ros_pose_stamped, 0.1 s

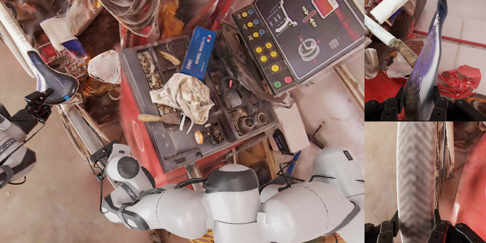R 424 111 -205, 25 11 -96, 22 -97 -6, 52. L 737 203 -29, 57 -80 -19, 29 -2 96, 45. Camera 209 153 929, 23 -35 -91, -45 -86 22
right_pose: {position: {x: 0.4238, y: 0.1107, z: -0.2052}, orientation: {x: -0.985, y: -0.103, z: -0.130, w: 0.044}}
right_gripper: {position: 0.0520}
left_pose: {position: {x: 0.7371, y: 0.2032, z: -0.0288}, orientation: {x: 0.705, y: 0.314, z: 0.126, w: 0.624}}
left_gripper: {position: 0.0454}

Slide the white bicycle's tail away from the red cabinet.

right_pose: {position: {x: 0.4363, y: 0.1375, z: -0.1794}, orientation: {x: -0.983, y: -0.090, z: -0.149, w: 0.056}}
right_gripper: {position: 0.0114}
left_pose: {position: {x: 0.7534, y: 0.2144, z: 0.0001}, orientation: {x: 0.698, y: 0.306, z: 0.136, w: 0.633}}
left_gripper: {position: 0.0036}
